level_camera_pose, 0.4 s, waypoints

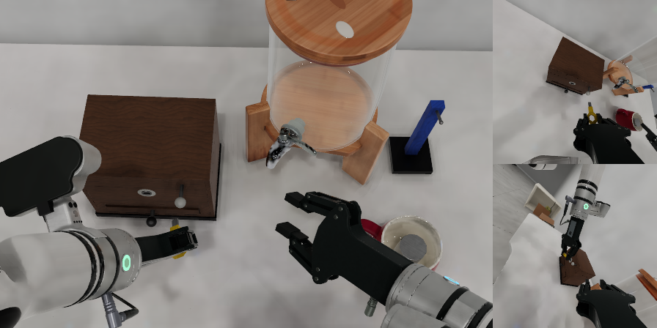R 51 555 210, -67 38 64, 25 -70 67, 30. L -82 611 194, 28 89 36, 90 -38 22, 26. Camera 768, 0 90 44, 100 0 0
R513639303433538564525430567030 L480653298528589536590462522026

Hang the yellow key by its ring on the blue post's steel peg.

R513639302433538564525430567030 L486646297547584527576446536000
